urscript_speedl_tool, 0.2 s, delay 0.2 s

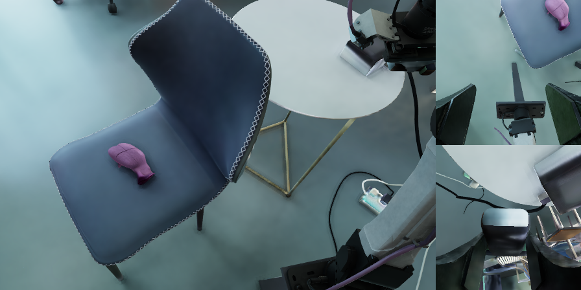R 432 359 433, 14 97 18, -1 -18 98, 48. L -378 263 182, -8 89 45, 98 -1 18, 87. Camera 1162, 7 87 49, 100 -8 0

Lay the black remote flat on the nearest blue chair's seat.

speedl(in_tool([0.242, -0.080, -0.110, -0.22, 0.23, 0.34]), a=5) # right
rq_move(248) # right
speedl(in_tool([0.000, 0.000, 0.000, 0.00, 0.00, 0.00]), a=5) # left
rq_move(0) # left
